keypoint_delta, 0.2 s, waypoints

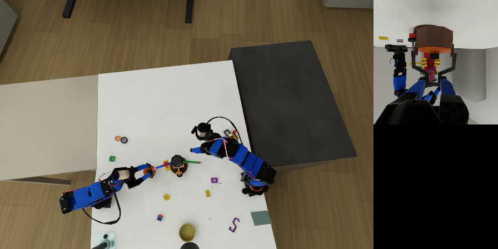R 32 695 174, -57 75 33, 53 3 85, 44. L -159 777 91, 86 32 39, -40 -2 91, 22. Camera 894, -1 94 33, 100 1 0

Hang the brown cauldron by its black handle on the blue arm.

R500500500500500500500500500 L500500500509500480491499521
